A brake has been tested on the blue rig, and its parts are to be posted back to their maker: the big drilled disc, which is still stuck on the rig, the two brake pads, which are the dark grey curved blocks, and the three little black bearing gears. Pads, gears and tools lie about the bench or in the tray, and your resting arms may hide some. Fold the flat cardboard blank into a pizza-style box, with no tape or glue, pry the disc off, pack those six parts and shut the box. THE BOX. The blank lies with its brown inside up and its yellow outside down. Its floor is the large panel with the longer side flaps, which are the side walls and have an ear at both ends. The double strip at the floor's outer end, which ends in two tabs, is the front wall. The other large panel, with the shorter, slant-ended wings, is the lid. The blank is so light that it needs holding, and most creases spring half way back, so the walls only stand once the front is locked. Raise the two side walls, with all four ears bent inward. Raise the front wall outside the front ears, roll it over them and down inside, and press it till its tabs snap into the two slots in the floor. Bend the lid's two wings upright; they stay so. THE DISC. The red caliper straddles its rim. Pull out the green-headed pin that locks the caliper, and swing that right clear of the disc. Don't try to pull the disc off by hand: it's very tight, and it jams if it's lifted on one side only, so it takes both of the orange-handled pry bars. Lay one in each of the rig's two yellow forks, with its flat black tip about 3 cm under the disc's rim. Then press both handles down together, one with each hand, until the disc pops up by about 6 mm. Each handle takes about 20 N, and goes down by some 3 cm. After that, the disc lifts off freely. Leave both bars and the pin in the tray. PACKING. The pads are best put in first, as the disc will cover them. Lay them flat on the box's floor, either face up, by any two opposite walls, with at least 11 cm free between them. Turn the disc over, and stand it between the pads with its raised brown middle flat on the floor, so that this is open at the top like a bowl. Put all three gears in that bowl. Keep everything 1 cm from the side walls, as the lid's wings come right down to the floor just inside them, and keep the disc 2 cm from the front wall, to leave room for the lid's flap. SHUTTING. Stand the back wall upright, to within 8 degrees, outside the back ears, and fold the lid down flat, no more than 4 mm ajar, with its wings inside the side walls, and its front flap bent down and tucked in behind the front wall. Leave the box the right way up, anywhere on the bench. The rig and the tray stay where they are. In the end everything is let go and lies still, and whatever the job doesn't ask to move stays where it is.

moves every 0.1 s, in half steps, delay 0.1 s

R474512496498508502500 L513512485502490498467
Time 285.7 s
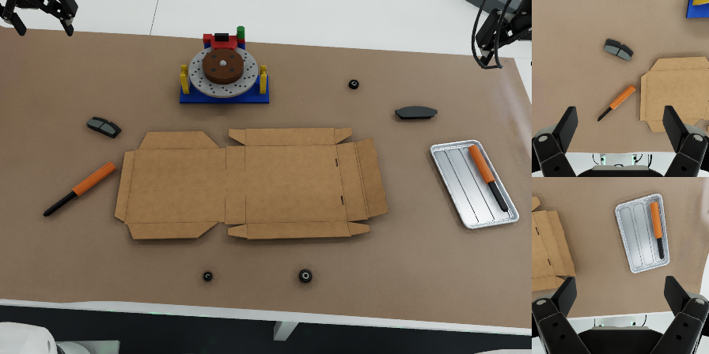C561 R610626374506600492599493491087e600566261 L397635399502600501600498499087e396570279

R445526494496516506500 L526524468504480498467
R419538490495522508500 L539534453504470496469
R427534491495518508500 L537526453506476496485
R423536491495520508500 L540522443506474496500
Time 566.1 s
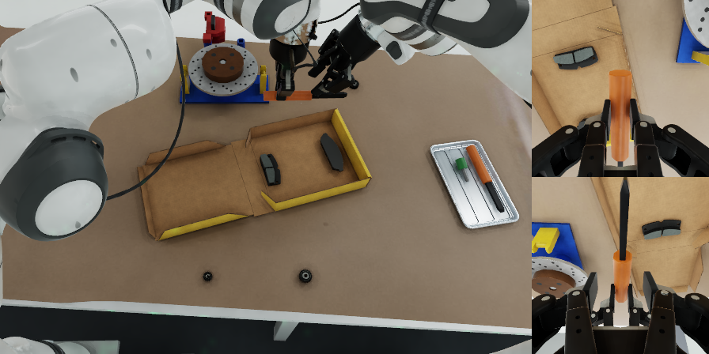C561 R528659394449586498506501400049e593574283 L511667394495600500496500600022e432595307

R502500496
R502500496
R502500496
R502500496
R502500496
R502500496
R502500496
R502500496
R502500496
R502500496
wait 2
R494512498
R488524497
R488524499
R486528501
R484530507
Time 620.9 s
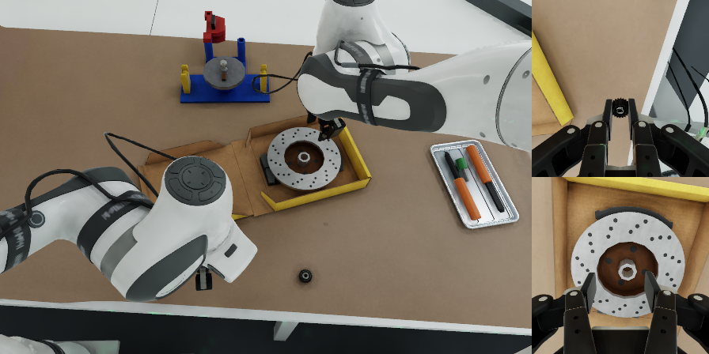C561 R535681382500600501545501411052e586574282 L473683302492600500511501401019e399574223

R529512576502468498500 L500478504
R530518580502470496500 L520490529498508498490
R530522580502470496500 L538498551498516498490
R534520584504468494500 L551506573498520498490
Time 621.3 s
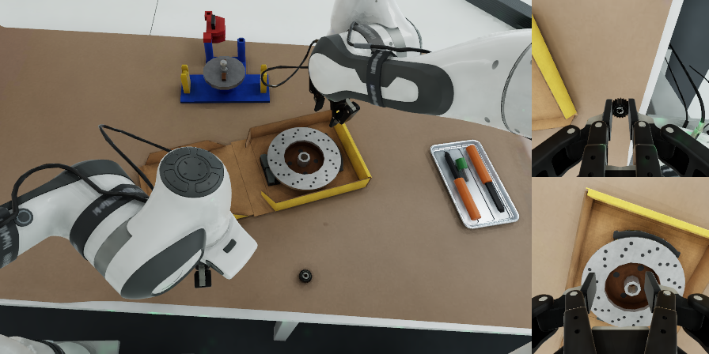C561 R539680389499600502558502419052e587575285 L474680302493600500510501400019e398575222

R538518588504466494500 L563514592498522500490
R542518589503464492500 L571524601496522502490
R544516589503466492500 L577530601492524503490
R545518591505466492500 L583532600492524501490
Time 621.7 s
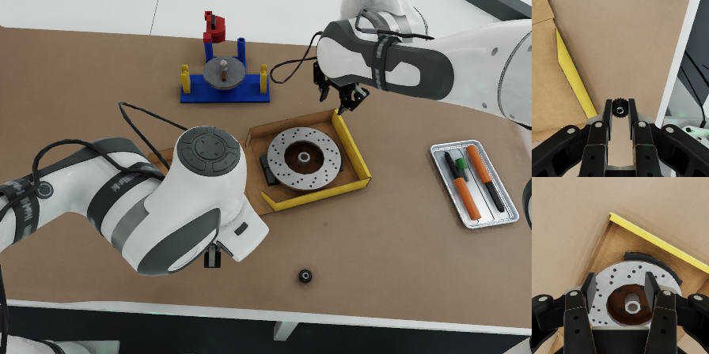C561 R544680399498600503573503432052e588579291 L480677313492600504500504400019e404572231

R545518591505464490500 L587530600490524499490
R545520591505464490500 L587530598492524497490
R543520591503464490500 L587528598492524497490
R543520591503466492500 L587528598492526497490
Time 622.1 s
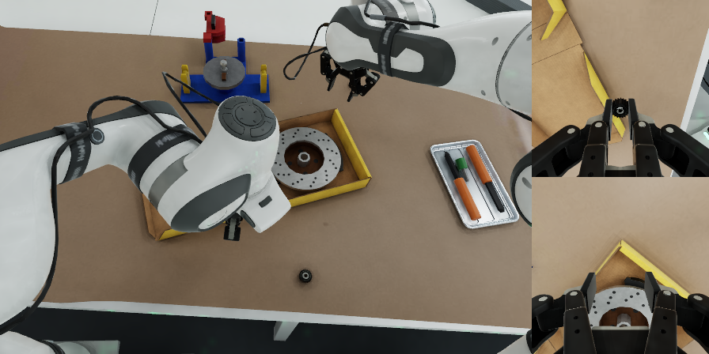C561 R550680407499600504583504445052e589582296 L488678324491600504490503401019e409569247

R543520591503466492500 L589528596492524495490
R545520591503466492500 L591528594492524495490
R545520591505466492500 L589528594492522495490
R545522591505466492500 L587528592492520495490
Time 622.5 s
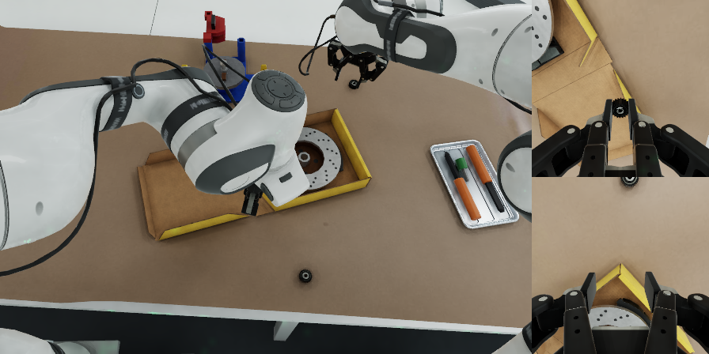C561 R555680417498600505592504461052e591587302 L497678336491599505478503403019e412569265

R542522589505464490500 L585528590490520495490
R542524589503464490500 L587530590490520497490
R540524589503466492500 L586530588490520497490
R538538588503468492500 L587534590492522497490
